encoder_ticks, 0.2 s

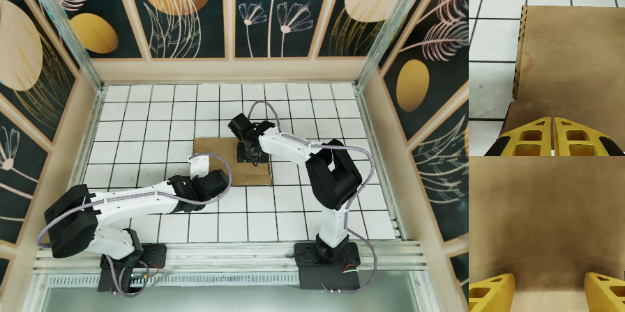R joints 40 108 77 -46 10 38, 327 -78 69, 29 -1 -96, -1 -100 1, 50. L joints -62 81 46 -30 -40 -54, 231 89 119, 72 1 -70, 2 -100 1, 0. Camera -167 -8 963, 49 -1 -87, -1 -100 0
2502,3279,2926,1527,2164,2479,50,1339,2969,2573,1702,1590,1428,0

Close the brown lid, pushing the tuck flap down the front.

2507,3300,2930,1511,2140,2488,50,1342,2973,2548,1721,1604,1440,0
